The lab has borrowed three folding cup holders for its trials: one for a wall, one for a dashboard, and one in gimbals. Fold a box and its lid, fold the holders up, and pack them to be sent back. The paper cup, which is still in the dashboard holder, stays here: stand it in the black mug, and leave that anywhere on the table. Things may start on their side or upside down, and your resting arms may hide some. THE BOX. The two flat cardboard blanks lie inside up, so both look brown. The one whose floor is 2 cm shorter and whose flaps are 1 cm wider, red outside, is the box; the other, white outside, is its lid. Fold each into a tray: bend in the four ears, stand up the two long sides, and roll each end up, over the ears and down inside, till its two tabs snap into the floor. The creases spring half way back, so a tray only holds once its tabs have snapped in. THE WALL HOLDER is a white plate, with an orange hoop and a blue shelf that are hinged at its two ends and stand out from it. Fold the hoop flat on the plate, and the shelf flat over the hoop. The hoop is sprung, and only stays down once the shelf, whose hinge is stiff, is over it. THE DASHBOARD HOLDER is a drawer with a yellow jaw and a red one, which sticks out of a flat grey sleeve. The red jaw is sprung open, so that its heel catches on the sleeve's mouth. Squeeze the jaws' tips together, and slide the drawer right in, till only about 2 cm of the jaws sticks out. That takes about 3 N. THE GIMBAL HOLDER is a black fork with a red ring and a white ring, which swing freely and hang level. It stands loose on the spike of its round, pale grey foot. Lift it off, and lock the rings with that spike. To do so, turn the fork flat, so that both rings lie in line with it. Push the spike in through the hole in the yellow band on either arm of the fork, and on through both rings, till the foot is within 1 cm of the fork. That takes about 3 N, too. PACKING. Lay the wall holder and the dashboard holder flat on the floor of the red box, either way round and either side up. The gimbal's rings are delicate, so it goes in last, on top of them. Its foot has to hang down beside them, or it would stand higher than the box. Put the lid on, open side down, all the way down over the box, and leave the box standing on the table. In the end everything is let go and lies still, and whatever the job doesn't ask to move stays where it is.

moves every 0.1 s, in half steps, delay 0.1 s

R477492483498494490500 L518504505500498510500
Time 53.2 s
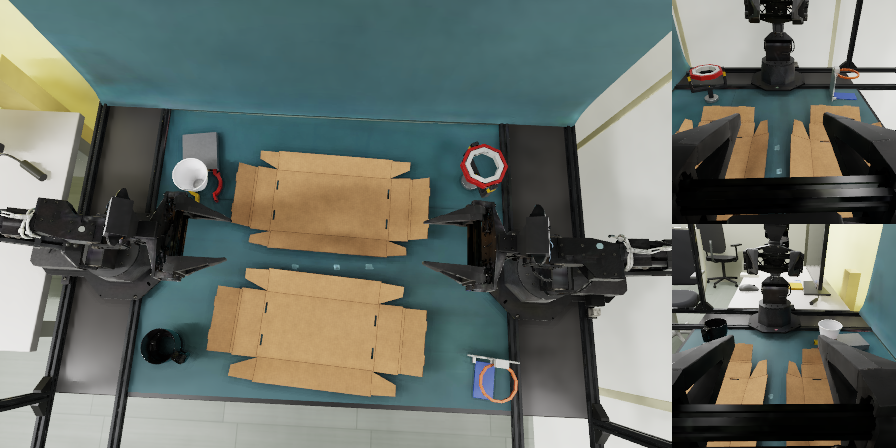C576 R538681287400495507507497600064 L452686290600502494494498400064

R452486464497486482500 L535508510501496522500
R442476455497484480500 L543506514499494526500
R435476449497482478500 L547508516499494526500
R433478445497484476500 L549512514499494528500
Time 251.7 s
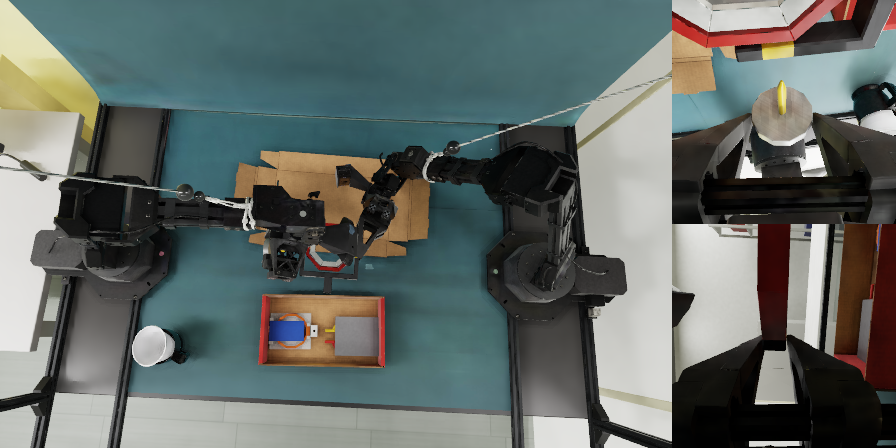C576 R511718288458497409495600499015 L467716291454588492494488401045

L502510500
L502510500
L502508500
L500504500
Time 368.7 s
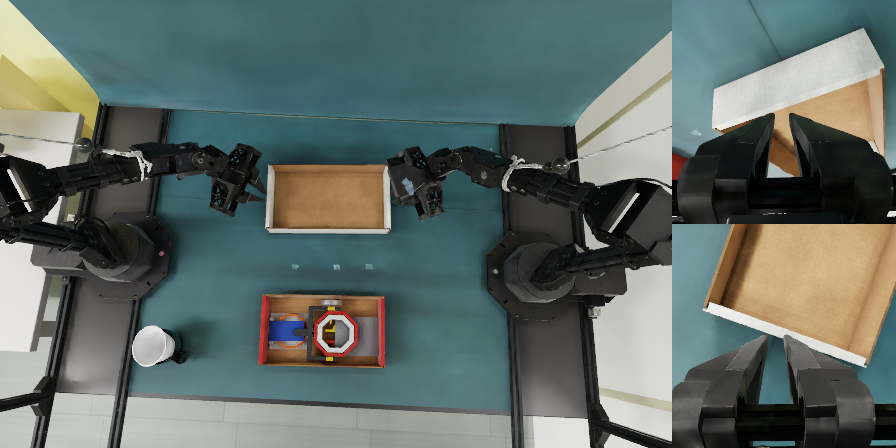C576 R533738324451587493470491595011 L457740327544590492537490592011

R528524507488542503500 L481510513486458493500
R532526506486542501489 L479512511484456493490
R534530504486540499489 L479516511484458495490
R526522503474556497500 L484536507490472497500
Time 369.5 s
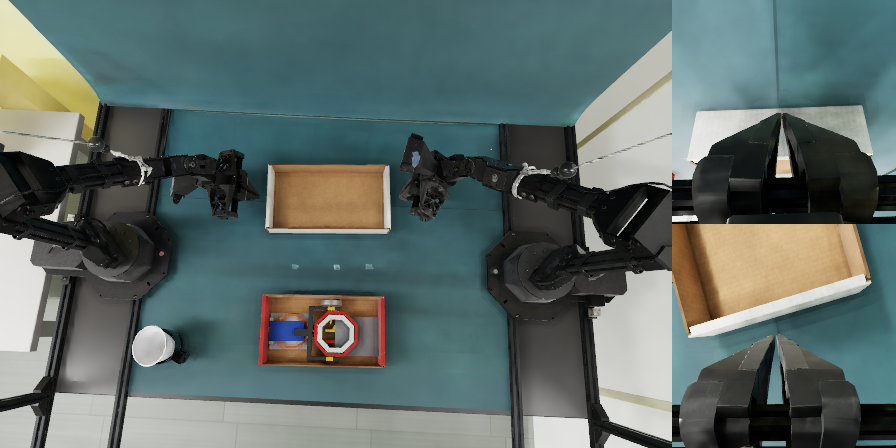C576 R538742327448585501530517594000 L452751329549587497506501600000

R508508496450582498500 L498508500
R506508498440596497500 L498504500
R508508498440600497500
R506508498440600497500
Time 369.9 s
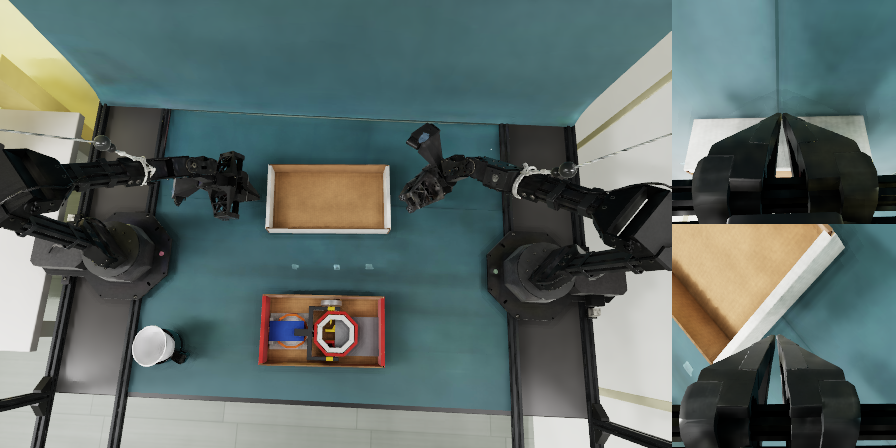C576 R538742327448585501571543555000 L452752329550587497504501600000

R506508500440600497500
R508508500440600497500
R508508500440600497500
R508510498440600497500
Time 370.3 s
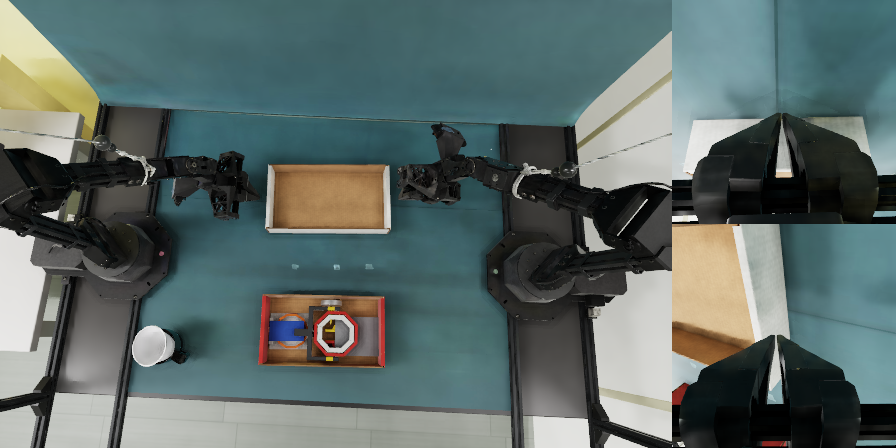C576 R538742327448585500583551479000 L452753329550587497504501600000

R508508498440598497500
R508510498440598497500
R510510496440598497500
R510510496440600497500
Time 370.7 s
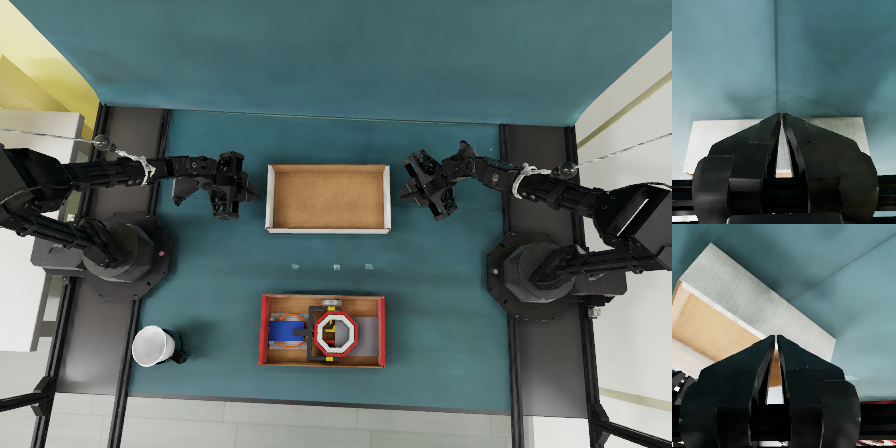C576 R538742327447585500547529417000 L452753329550587497504501600000

R510510496440600497500
R506522498462560498500
R504534498486520497500
R506540500496504496500
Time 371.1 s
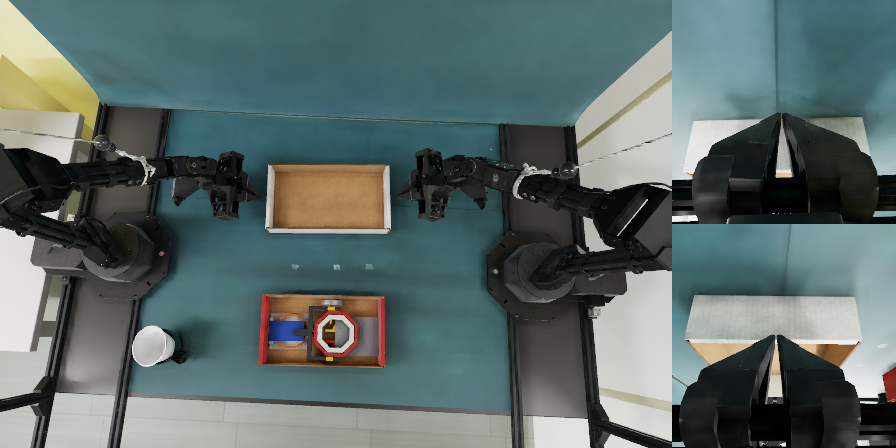C576 R538743327447585501499500400000 L452753329550587497504501600000

R506538496
R508534496
R508534494
R508532494
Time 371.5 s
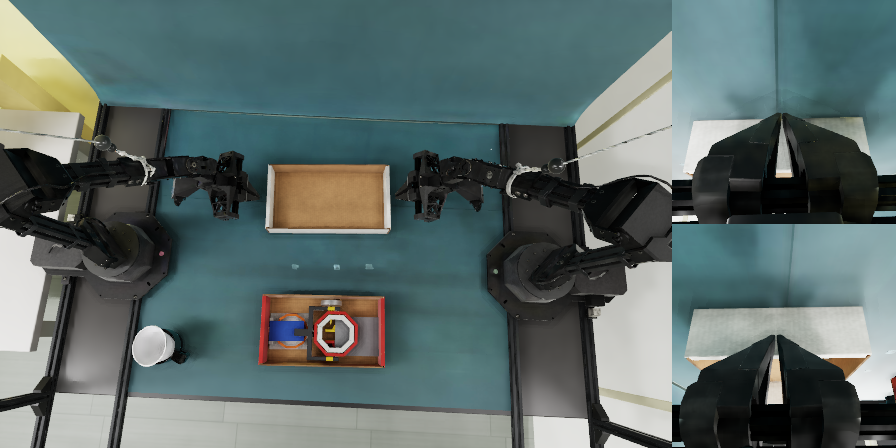C576 R537746328446584501497499400000 L452753329550587497504501600000

R508532494
R508530494
R510522494
R510518494
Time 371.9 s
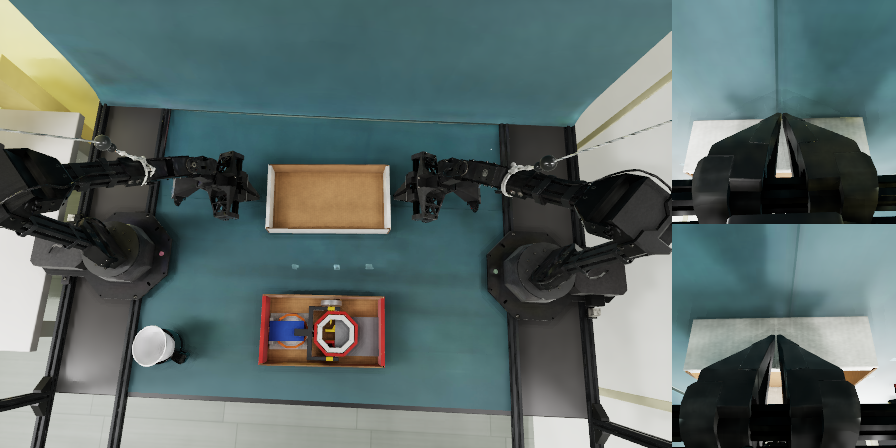C576 R537749328446584501497499400000 L452753329550587497504501600000

R510516492
R510514492
R510514492
R510514492
R510514492
R510514492
R510514492
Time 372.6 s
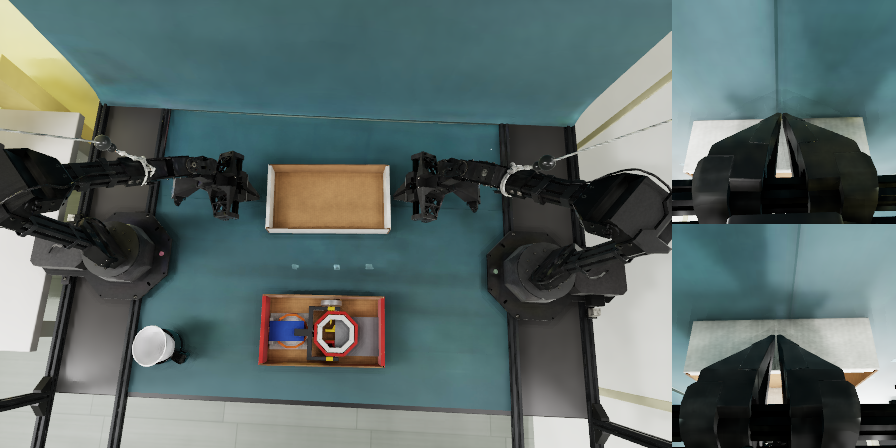C576 R537750328446584501496499400000 L452753329550587497504501600000

R510512494
R506508496
R506506496
R504506498
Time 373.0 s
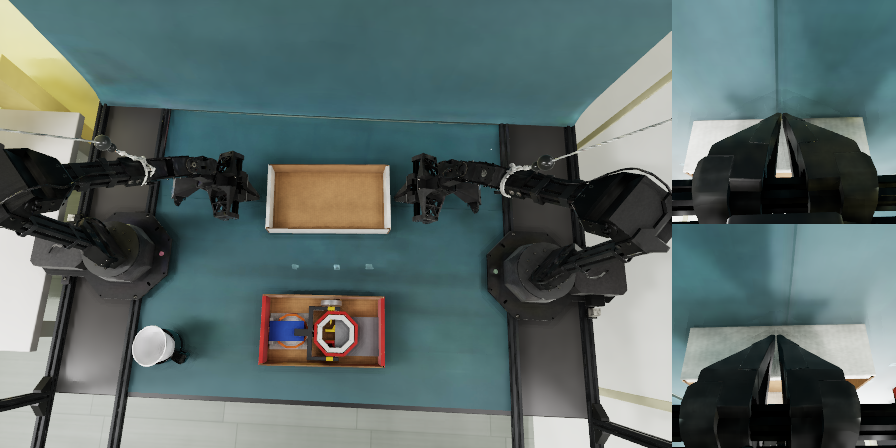C576 R538751328447585500497499400000 L452753329550587497504501600000

R504504498
R504504498
R504504498
R504506498
R504504498
R504504498
R504504498
R504504498
R504504498
R504504498
R492504496502496500500 L516488493500498496500
R482504497502494500500 L531476488502496490500
R474502497 L537478488502498492500
R470498499 L534484494502498494500
R470494501 L530488501
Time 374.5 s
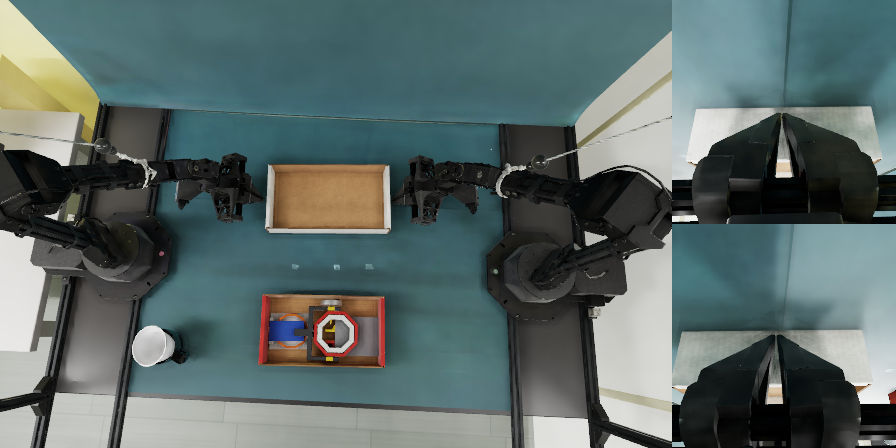C576 R536752327448586499499499400000 L455751328552586497503501600000

R470494503 L530492501
R470494503 L530494501
R472494503 L530494499
R476492503 L522494501
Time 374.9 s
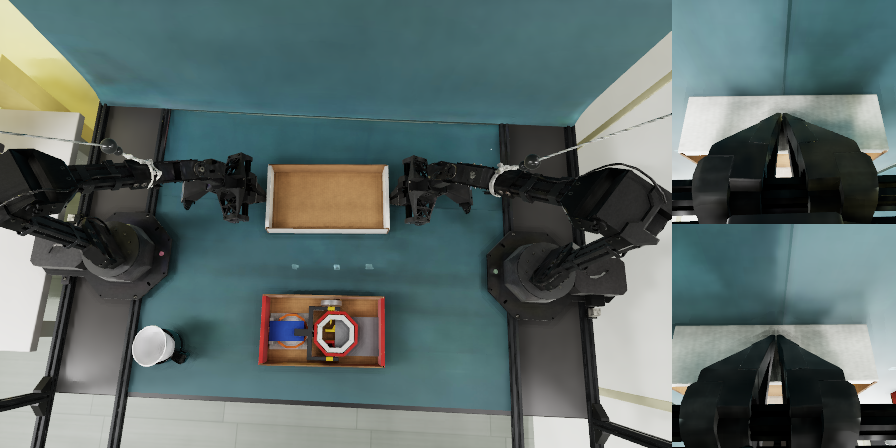C576 R533753327449586499499499400000 L458751328552585498502501600000

R478490501 L522490499
R476456501 L522458499
R476424501 L522428499
R476394497505498524500 L524400499503506478500
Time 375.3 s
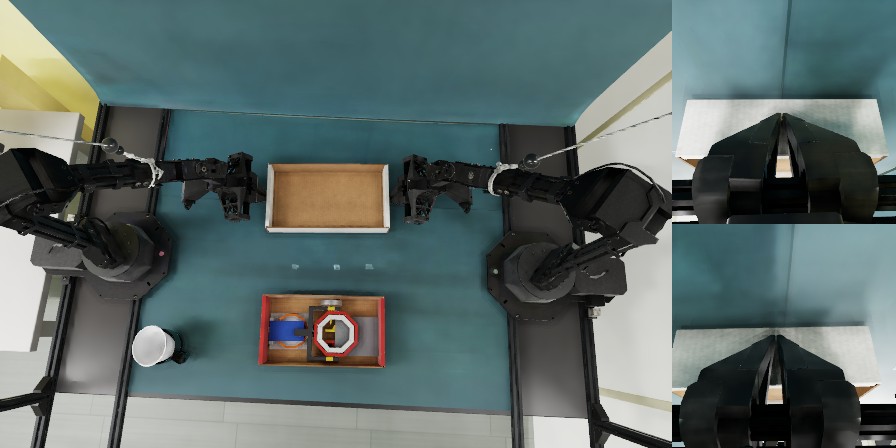C576 R533751327450587499498497400000 L458749328550586498500503600000

R478386495506496540500 L524390499504508460500
R482384493504502550500 L528386501501502448500
R483388485501506554500 L528390497497500446500
R483394481501506554500 L528394495495502446500
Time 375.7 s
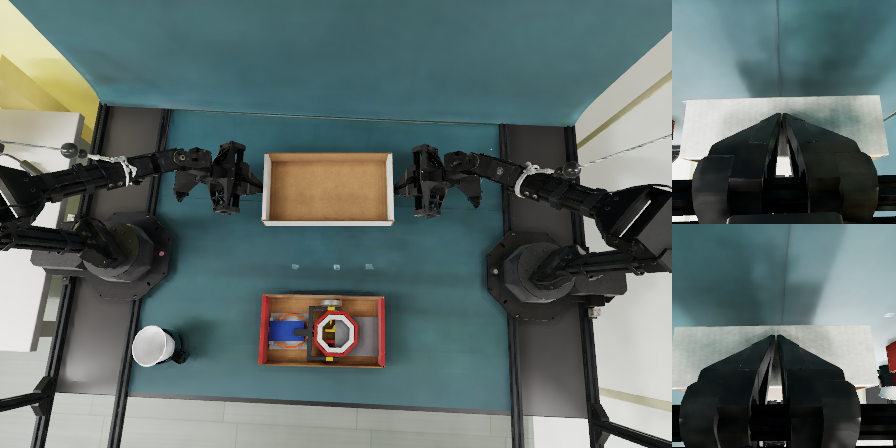C576 R534735328435576501498501400000 L459734329566575497505500600000

R483398477499506554500 L528398493495502446500
R483428481498502538500 L526428491494502462500
R481458485497500520500 L521456487495500478500
R481478487497496510500 L519476485496502490500
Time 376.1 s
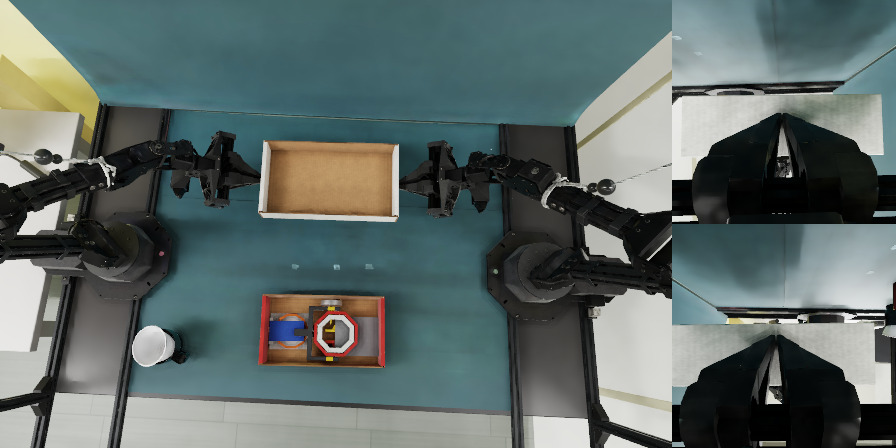C576 R534722327419558506494501400000 L460722330582558497505499600000

R481482487498496506500 L519480485498504492500
R481484487496496506500 L519480487498504492500
R481484487498496506500 L519480485498504494500
R479484487498496506500 L519482485496504494500
R479484485498496506500 L519482485498504494500
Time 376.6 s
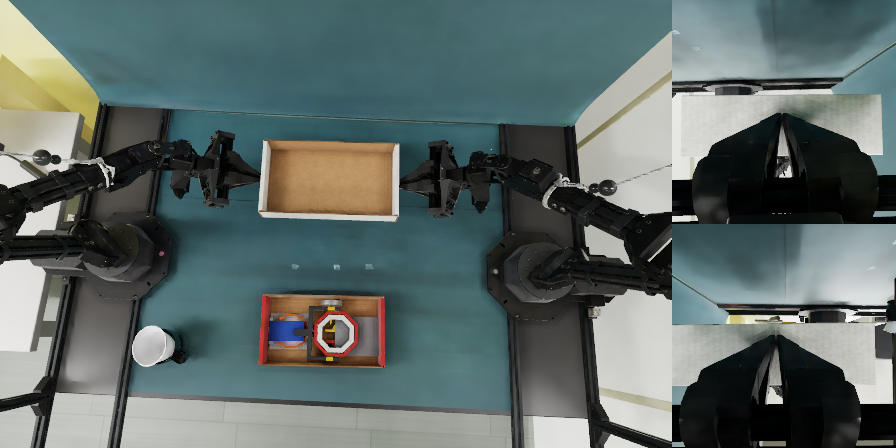C576 R534722327418557506494501400000 L460722330582557497504499600000

R481484487498496506500 L519482485498504494500
R481484485498494506500 L519480485498504492500
R481486483498494506500 L519480485498504492500
R481486485498494506500 L519480485498504494500
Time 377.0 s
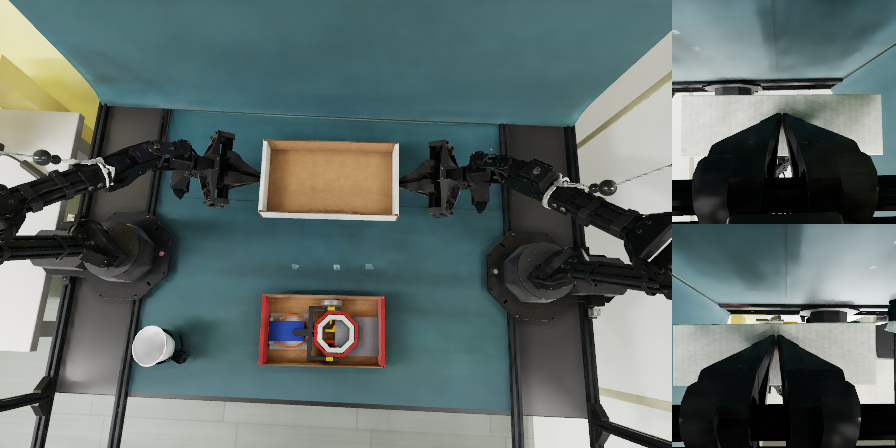C576 R534722327418557506493501400000 L460722330582557497504499600000

R479484485498494506500 L517482485498504494500
R481484485498494506500 L519482485498506494500
R481458485499494522500 L519458485497506476500
R479434487500494538500 L519432485496504460500
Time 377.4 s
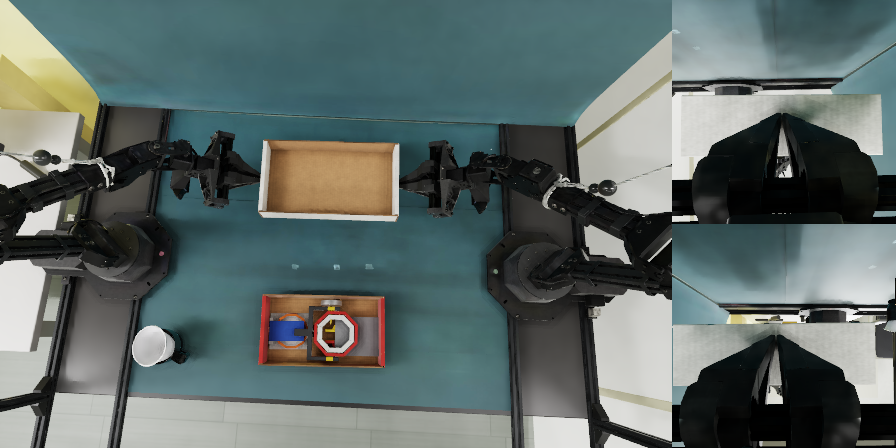C576 R534722327418557506493501400000 L460722330582557497504499600000

R479422489498496550500 L519418487494502450500
R481420489499498554500 L519418485493504446500
R481428487499498554500 L519426485493504446500
R481432487499496554500 L519432487493504446500
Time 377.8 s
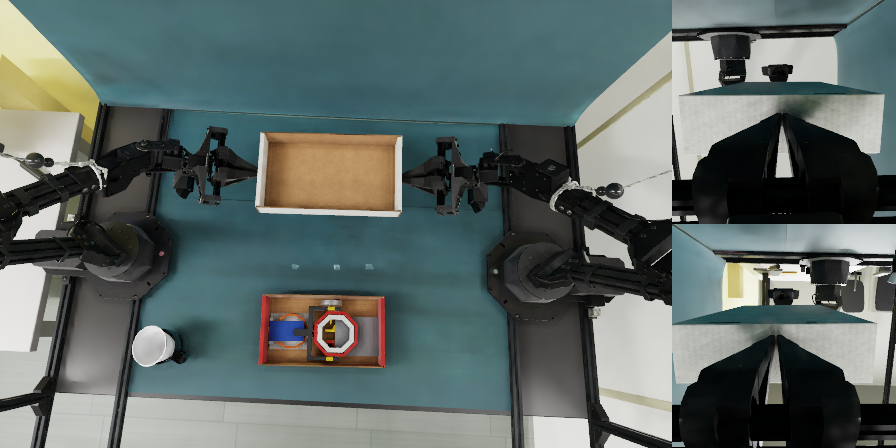C576 R534711327406534507493502400000 L461711330594533496505498600000

R483444487499496552500 L519444487493504446500
R483454489499494552500 L517454483493506446500
R485486487514492535500 L515484483510506463500
R485514485529492517500 L513512483527508481500
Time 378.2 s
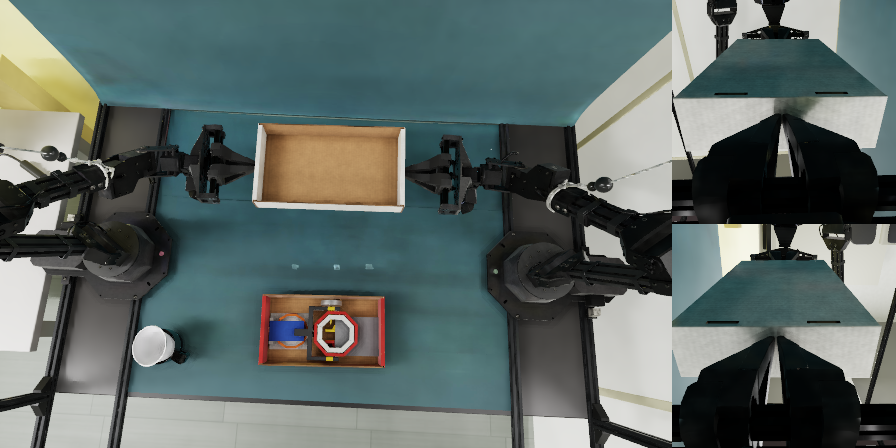C576 R533704327400506507493504400000 L461704330600505497503496600000

R487516485564492503500 L513514481564508491500
R485504485594492499500 L513504481594508491500
R485496483608492499500 L513496481608508493500
R485494483612492496500 L513494479612510492500
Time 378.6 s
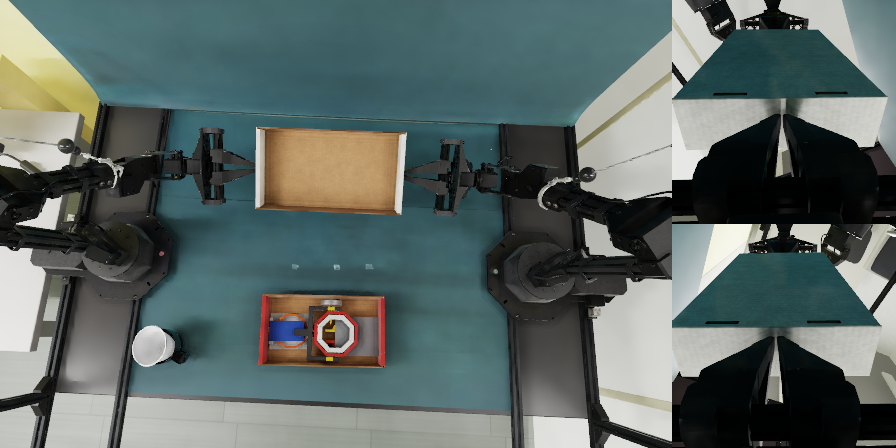C576 R533707327400502508494547412000 L461707331600501498502452588000

R487494481612490496500 L513492479612508492500
R485492481614490494500 L513492479614508492500
R485492481614490496500 L513492479614508492500
R485490483616490496500 L513492477616510494500
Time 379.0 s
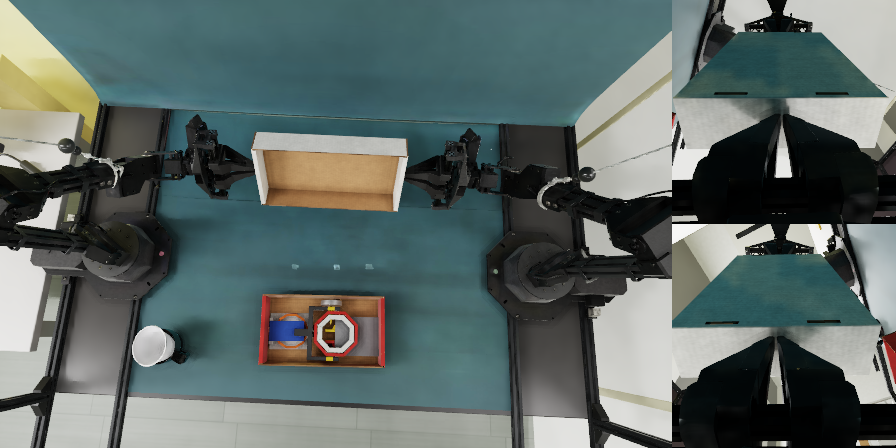C576 R533707328400502509499594467000 L461707331600501498501406533000

R485490483616490496500 L513492479616510494500
R485492483616490496500 L513490479616510492500
R485490483616490496500 L513490479616510492500
R485488483616490496500 L513488479616508492500
